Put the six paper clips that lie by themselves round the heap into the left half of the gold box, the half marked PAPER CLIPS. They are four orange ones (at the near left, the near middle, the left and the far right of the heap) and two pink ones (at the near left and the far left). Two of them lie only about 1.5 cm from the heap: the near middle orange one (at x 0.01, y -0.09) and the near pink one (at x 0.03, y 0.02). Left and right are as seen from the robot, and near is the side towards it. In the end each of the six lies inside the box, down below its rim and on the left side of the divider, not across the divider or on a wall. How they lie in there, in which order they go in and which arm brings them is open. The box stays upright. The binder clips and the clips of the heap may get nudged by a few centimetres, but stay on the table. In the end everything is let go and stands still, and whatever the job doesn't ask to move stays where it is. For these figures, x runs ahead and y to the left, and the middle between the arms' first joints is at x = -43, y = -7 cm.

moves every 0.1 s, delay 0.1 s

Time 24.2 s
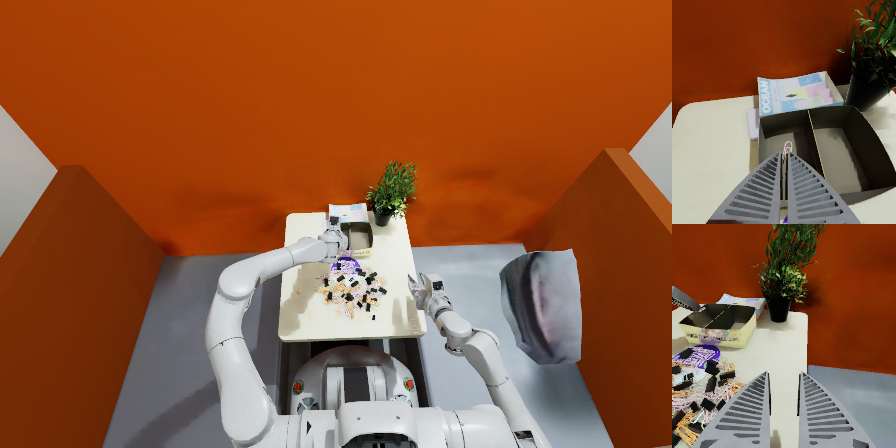C552 R568779409486553584599499516035e605761268 L497789461506574567599501490004e440681349

R501502499 L506518506
L504516505
L502512505
L502510504
L502508503
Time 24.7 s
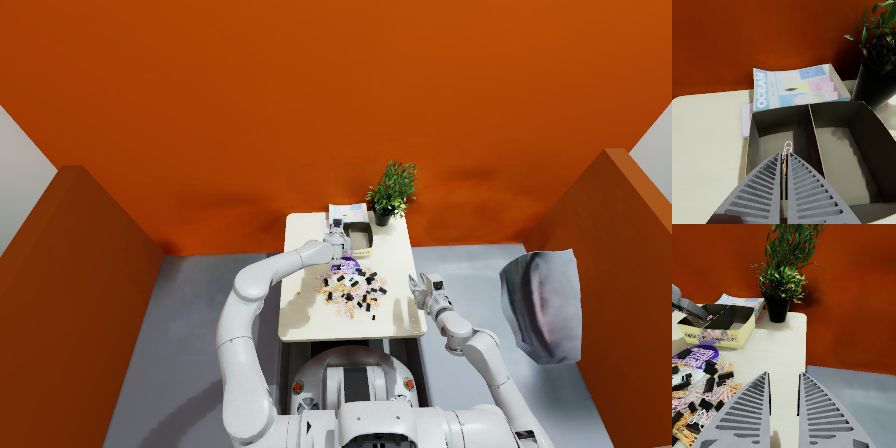C552 R568779409487553584599499516035e606760267 L498796463506574567600501491004e446686351

Re506497501 L502507502
Re506497501 L502505503
L501505503
L501505503
L502505502
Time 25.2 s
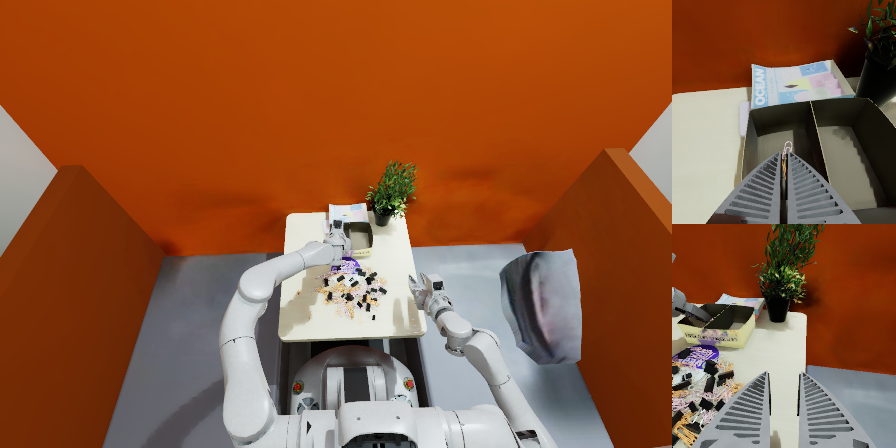C552 R568779408487553584599499516035e608759267 L499799464506574567600501491004e448688351

L502502501
hold
hold
hold
L501500501500500500514
L501500501500500500512
